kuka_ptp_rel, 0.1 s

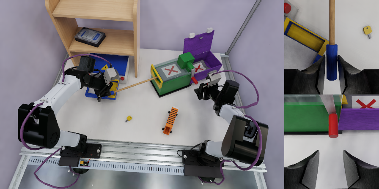R joints -15 76 29 18 -38 -19, 352 -301 119, 83 41 -38, 45 -90 1, 45. L joints -8 77 56 -43 33 46, 279 191 142, 30 -60 -74, -89 -46 2, 21. Camera -180 0 888, 52 2 -85, 6 -100 2

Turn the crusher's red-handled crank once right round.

R: GRIP(45.2)
L: PTP_REL {A1 -0.80, A2 0.66, A3 0.31, A4 0.82, A5 -0.41, A6 -0.89}
L: GRIP(0.0)
